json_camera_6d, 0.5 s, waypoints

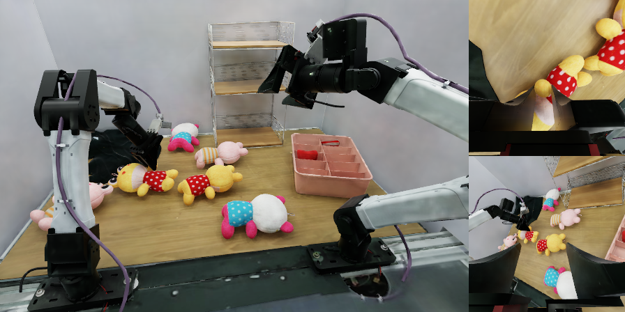R 103 -159 637, -53 -23 82, 79 21 57, 82. L -284 31 876, 45 66 60, 73 11 -67, 25. Camera 533, 0 -86 -50
{"right": {"position": [0.103, -0.159, 0.637], "rotation": [0.303, -0.951, -0.068, 0.792, 0.211, 0.573], "gripper": 0.082}, "left": {"position": [-0.284, 0.031, 0.876], "rotation": [0.511, -0.746, 0.427, 0.730, 0.114, -0.674], "gripper": 0.025}}

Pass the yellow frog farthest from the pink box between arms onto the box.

{"right": {"position": [0.103, -0.159, 0.637], "rotation": [0.303, -0.951, -0.069, 0.792, 0.211, 0.573], "gripper": 0.082}, "left": {"position": [-0.273, -0.020, 0.846], "rotation": [0.286, -0.738, 0.612, 0.905, -0.003, -0.426], "gripper": 0.000}}
